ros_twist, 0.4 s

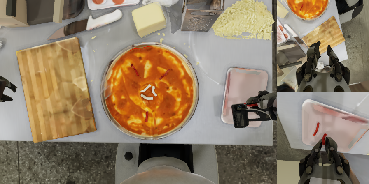R 253 -282 28, -3 21 -98, 99 13 0, 9. L 300 409 282, -15 -41 -90, -94 34 0, 20. Camera 302 11 833, -1 11 -99, 0 -99 -11

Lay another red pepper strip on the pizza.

right_twist: {linear: {x: 0.001, y: -0.001, z: 0.044}, angular: {x: 0.00, y: 0.00, z: 0.00}}
right_gripper: {position: 0.000}
left_twist: {linear: {x: 0.000, y: 0.000, z: 0.000}, angular: {x: 0.00, y: 0.00, z: 0.00}}
left_gripper: {position: 0.021}
